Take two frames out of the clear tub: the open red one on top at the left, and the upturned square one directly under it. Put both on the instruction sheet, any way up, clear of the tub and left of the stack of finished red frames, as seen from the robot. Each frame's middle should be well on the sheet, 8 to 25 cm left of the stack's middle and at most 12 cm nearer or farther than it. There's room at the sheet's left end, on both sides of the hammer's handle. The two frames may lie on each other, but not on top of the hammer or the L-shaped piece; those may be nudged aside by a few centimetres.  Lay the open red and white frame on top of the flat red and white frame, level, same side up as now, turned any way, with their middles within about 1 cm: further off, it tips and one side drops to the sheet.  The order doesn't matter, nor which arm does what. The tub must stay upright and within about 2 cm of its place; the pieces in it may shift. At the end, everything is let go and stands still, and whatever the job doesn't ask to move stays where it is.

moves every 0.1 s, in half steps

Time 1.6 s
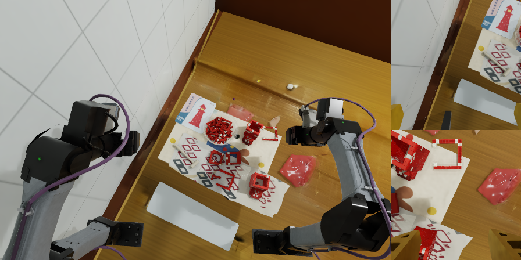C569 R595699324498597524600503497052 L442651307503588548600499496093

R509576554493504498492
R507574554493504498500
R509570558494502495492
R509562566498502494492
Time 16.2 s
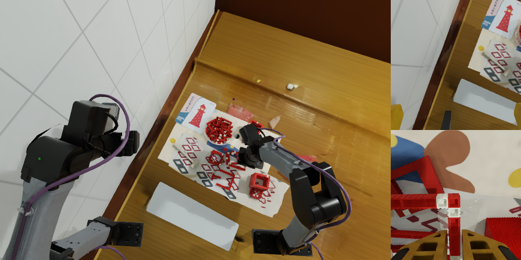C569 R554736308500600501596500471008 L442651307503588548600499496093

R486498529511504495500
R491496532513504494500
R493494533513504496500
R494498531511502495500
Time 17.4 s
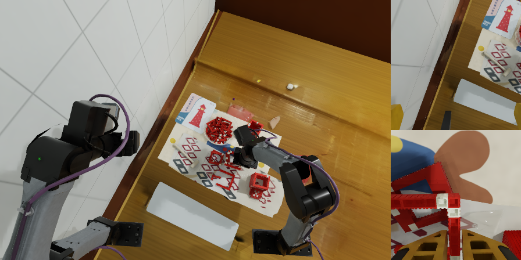C569 R551742310500600503595500469008 L442651307503588548600499496093

R500486523511500495500
R500486521509500495500
R500488515505500496500
R500492508
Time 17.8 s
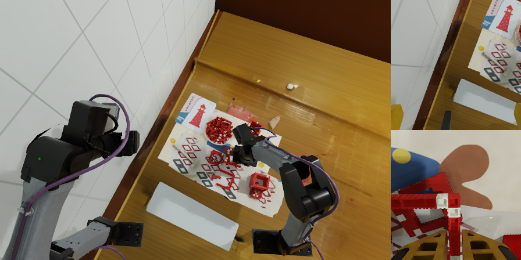C569 R551740313503600506595499469008 L442651307503588548600499496093

R501494502
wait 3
R501510502
R501518504498500501500
R502524506496500501500
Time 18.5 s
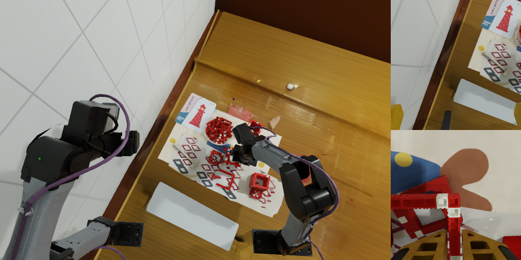C569 R551740313503600507595499469008 L442651307503588548600499496093

R504530507
R502532508494498502500
R502526508
R502524506
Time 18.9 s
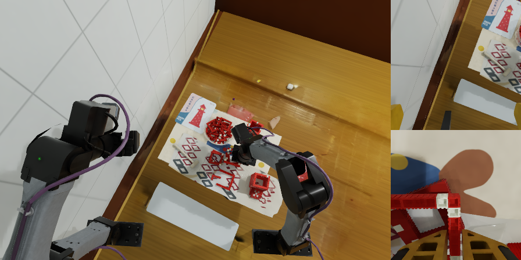C569 R551743313504600505595498469008 L442651307503588548600499496093

R501524504
R502526501
R502524501
R504520499
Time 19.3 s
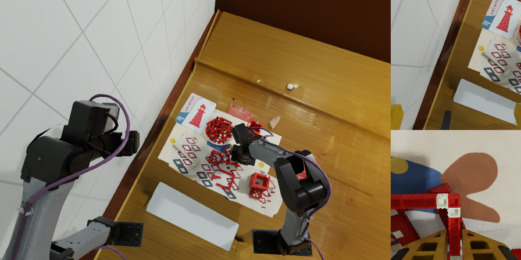C569 R550745314504600506595498469008 L442651307503588548600499496093

R504516499
R503514497
R505514496
R505514496
R503512497
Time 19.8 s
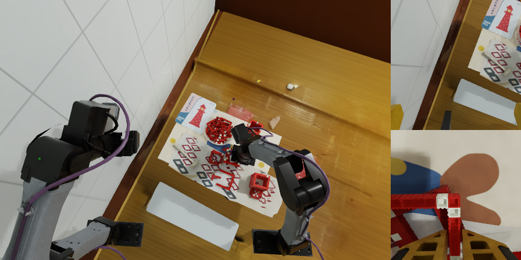C569 R551746314504600505595498469008 L442651307503588548600499496093

R503510497
R499504498
hold
hold
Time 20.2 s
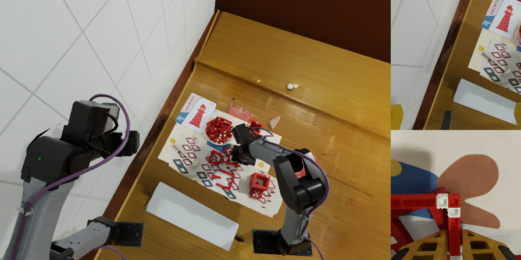C569 R551747314503600505595498470008 L442651307503588548600499496093

hold
hold
hold
R502500499500500500526
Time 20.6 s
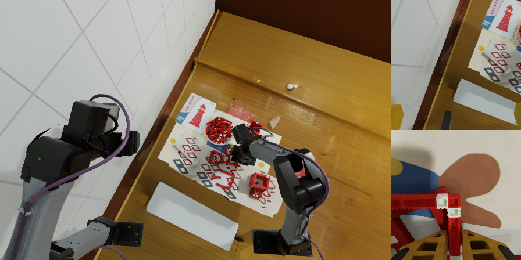C569 R551747314503600504595499470013 L442651307503588548600499496093

R502500499500500500526
R502500499500500500515
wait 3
R499496498
R499490498502500499500
R499478498504500501500
R500464500509500504500
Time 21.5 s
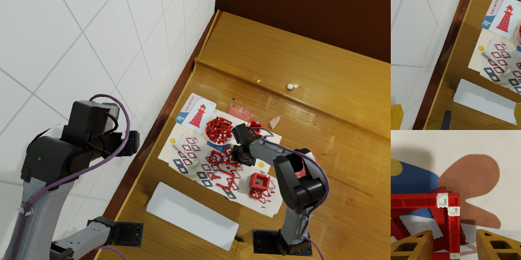C569 R551747314503600505595499470033 L442651307503588548600499496093

R500442500514500506500
R499418502521500508500
R491402513521500506500
R488400516514500504500
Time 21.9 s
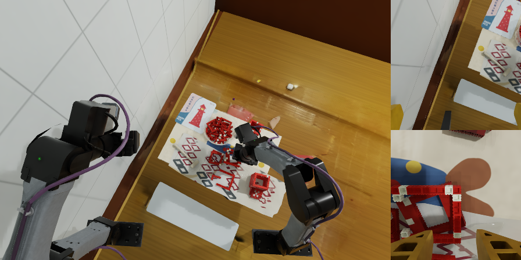C569 R551737315499599513595504470033 L442651307503588548600499496093

R481418520505492503500
R471428523501482502500
R458440533501468502500
R450456535501460502500
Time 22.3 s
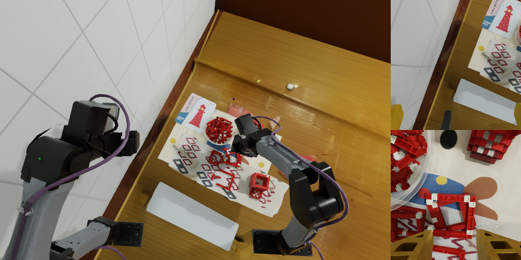C569 R547727323496598518597508478033 L442651307503588548600499496093

R440476538498454501500
R435496536494450500500
R433504536494448500495
R432500539494446500495
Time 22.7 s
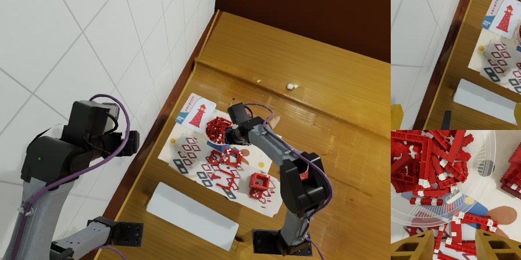C569 R538727333491598518600509500030 L442651307503588548600499496093

R431496541496446501495
R429494542496446501500
R433496534496448501500
R440498524494454500500
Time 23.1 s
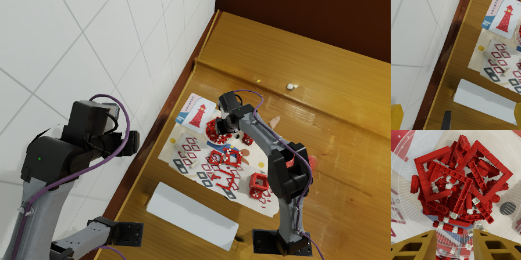C569 R529726344485597518597510523027 L442651307503588548600499496093

R451500512494460500500
R465500496491472498500
R468500491491476498500
R469500493491478498500
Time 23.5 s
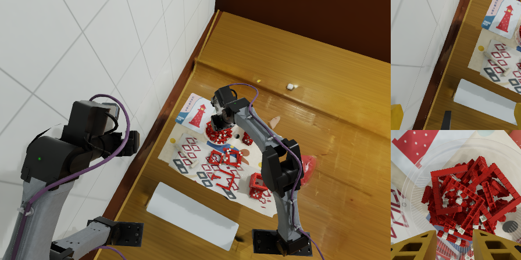C569 R525726348483597516593510535027 L442651307503588548600499496093

R466500497494478500500
R469502494494480500500
R472502489494482500500
R472502489494484500500
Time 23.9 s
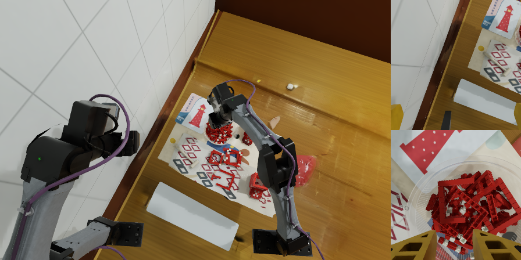C569 R523726351482597515590510542027 L442651307503588548600499496093

R471502492494484500500
R471500492494486500500
R475502486494488500500
R480502481494490500500
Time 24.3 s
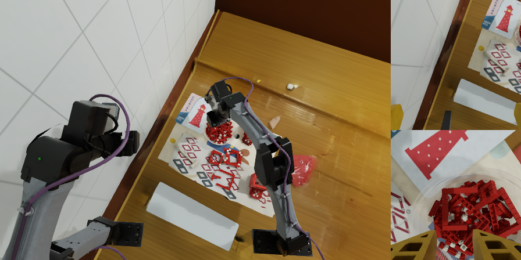C569 R521726353481597514588510546027 L442651307503588548600499496093

R482502480492492500500
R482502480494494500500
R482502482494496500500
R484502482494496500500
